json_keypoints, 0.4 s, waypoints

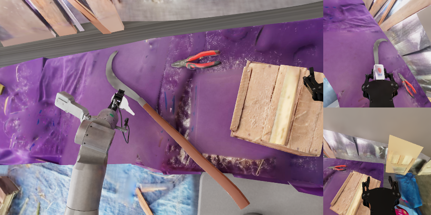R 472 -223 216, 82 11 -57, 14 -99 0, 70. L 427 368 134, 47 40 -78, 84 -47 27, 38. Camera 302 -195 849, 13 49 -86, 8 -87 -48
{"right": {"points": [373.7, -236.5, 284.3, 465.5, -178.6, 216.1, 477.8, -267.7, 216.4]}, "left": {"points": [370.0, 319.6, 228.3, 451.2, 354.2, 142.0, 402.0, 381.4, 126.3]}}

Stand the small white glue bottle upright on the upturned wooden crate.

{"left": {"points": [379.3, 217.7, 243.2, 443.4, 226.9, 141.7, 425.9, 231.3, 133.0]}}
